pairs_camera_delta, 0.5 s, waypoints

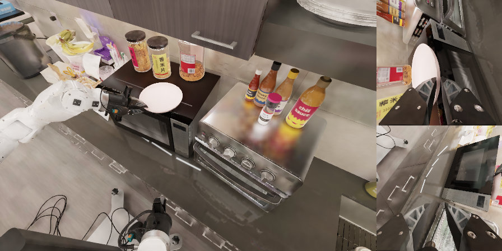R -92 269 620, -3 -23 97, -4 -97 -23, 28. L -180 -74 738, 72 8 69, -43 84 34, 6. Camera 847, -1 -61 -79

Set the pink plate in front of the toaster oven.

R: rotation rx=+0.0 ry=-0.1 rz=+0.1 grip=-1 | L: position x=-25 y=+17 z=-51 rotation rx=+0.6 ry=+5.4 rz=+7.7 grip=-6
